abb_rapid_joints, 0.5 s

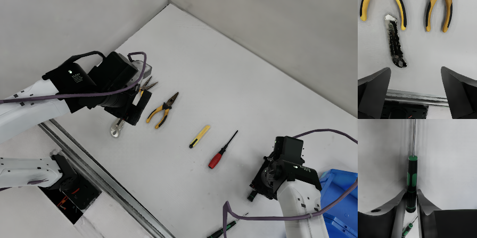R joints 22 117 84 -49 4 17, 358 -166 19, 17 -1 -99, 7 -100 2, 17. L joints -10 75 63 -55 -8 -16, 268 275 138, 40 7 -91, 15 -99 -1, 78. Camera 155 -24 759, 28 24 -93, 63 -77 -1
T_ROB_R: MoveAbsJ [21.7,117.1,84.2,-48.8,4.5,16.7], vmax, fine, tool0;
T_ROB_R: g_MoveTo 17.2;
T_ROB_L: MoveAbsJ [-10.1,74.9,62.6,-55.3,-8.0,-15.8], vmax, fine, tool0;
T_ROB_L: g_MoveTo 78.3;

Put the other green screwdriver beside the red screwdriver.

T_ROB_R: MoveAbsJ [21.1,117.8,84.5,-48.6,3.2,15.4], vmax, fine, tool0;
T_ROB_R: g_MoveTo 52.2;
T_ROB_L: g_MoveTo 77.5;
